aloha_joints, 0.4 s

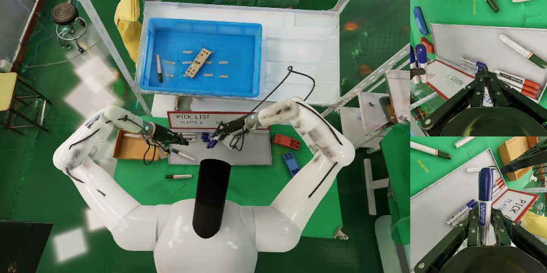R joints 120 -48 -85 78 -62 -72 -28, 395 -49 211, 1 57 -82, 49 72 50, 17. L joints -119 41 99 -70 51 69 76, 380 97 152, 0 -61 -79, -6 79 -61, 0. Camera 32 10 1247, 33 -1 -94, 1 -100 1
[-2.075, 0.722, 1.725, -1.224, 0.891, 1.198, 1.332, 0.00, 2.101, -0.845, -1.478, 1.360, -1.083, -1.254, -0.496, 0.17]

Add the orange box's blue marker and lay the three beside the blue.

[-2.090, 0.955, 1.851, -1.313, 1.183, 1.053, 0.988, 0.00, 2.170, -1.143, -1.710, 1.339, -1.255, -1.215, 0.215, 0.00]
